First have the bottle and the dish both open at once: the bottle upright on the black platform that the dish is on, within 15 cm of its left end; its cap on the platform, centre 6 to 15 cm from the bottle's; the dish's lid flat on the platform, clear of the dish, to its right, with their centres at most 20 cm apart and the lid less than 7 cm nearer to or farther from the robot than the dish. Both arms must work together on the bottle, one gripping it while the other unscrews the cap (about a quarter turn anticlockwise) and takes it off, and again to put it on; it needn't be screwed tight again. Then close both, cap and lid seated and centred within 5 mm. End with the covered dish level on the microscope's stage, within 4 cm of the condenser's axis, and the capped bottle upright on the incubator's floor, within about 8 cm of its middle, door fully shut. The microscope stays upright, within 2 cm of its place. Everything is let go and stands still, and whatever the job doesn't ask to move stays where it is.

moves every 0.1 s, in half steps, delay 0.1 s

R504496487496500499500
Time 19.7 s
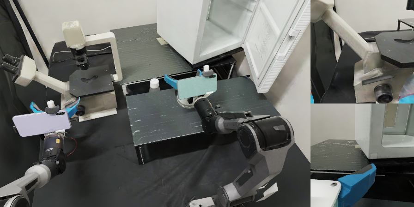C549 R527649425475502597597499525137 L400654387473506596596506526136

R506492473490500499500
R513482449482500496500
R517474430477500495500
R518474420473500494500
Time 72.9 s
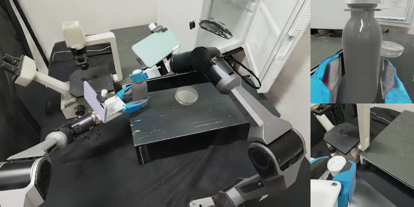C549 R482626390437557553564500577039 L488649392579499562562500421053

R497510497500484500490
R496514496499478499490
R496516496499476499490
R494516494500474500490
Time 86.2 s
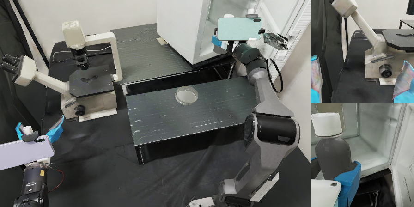C549 R572622452499528596600500501066 L398650358470508595595500530109

R513452587516500498490 L483476498507494501500
R508456585514498500490 L483476498506496503500
R502460582513496498490 L482476496506496503500
R499460582514494500490 L482476496507496501500
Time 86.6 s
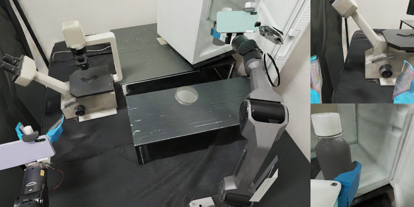C549 R573622467497525597600500503066 L398650358470508595595500530109

R499460579514494500490 L482476499507494501500
R500466572511496500490 L482476499507494501500
R501472559508498500490 L480476498507494504500
R505472547508498500490 L482476496506496503500
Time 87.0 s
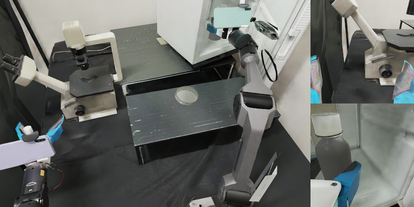C549 R570624481492524597600500508065 L398650358470508595595500530109

R507470537508498500490 L483476498506496503500
R506464528511500500490 L480476498507496501500
R507462515510502498490 L480476498507494501500
R511468505508504500490 L483474498507494501500
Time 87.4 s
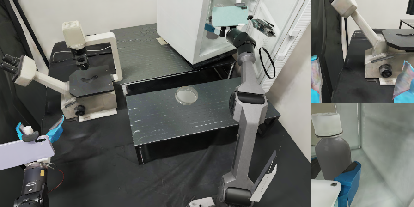C549 R569627488489525596599501511065 L398650358470508595595500530109

R514474502507504498490 L483474498507496504500
R513480501506504500490 L482476499507496504500
R513486501506504500490 L483476498506496503500
R514490502 L483474498507496501500
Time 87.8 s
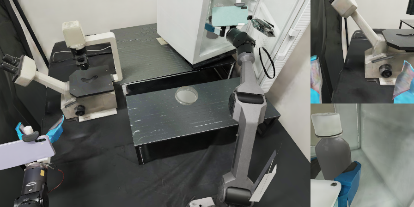C549 R570627489490524596599501511065 L398650358470508595595500530109

R516496504504504498490 L480476498507494501500
R513496501 L480476498507494504500
R511496500501502499525 L480476498507494504500
R511496500501502499525 L480476498506494503500
